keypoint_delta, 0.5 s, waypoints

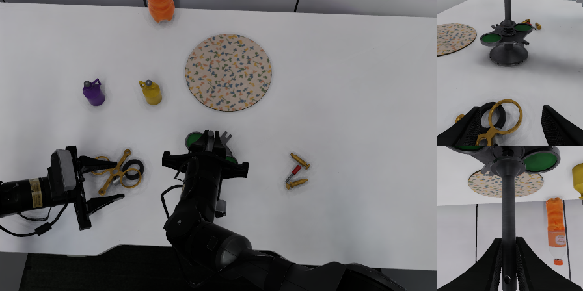R -14 717 247, 12 52 85, -99 -1 14, 12. L -208 804 189, 87 42 26, 28 2 -96, 59. Camera 872, 0 95 31, 100 0 0

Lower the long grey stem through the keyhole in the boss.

R500507498489500502512500499 L500500500501500496499500505
